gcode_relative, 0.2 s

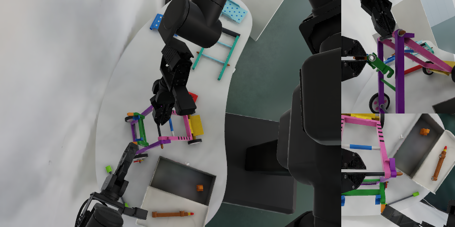R 400 18 238, 9 50 -86, 87 37 31, 7. L 466 120 222, -11 -94 -33, 45 25 -86, 8. Camera 329 160 963, 5 -23 -97, -98 -21 0

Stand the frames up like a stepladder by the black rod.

T1 G91 G1 X0.0 Y0.0 Z0.0 A0.0 B0.0 C0.0 S0.0
T2 G91 G1 X0.6 Y-1.4 Z-1.0 A0.0 B0.0 C0.0 S0.0
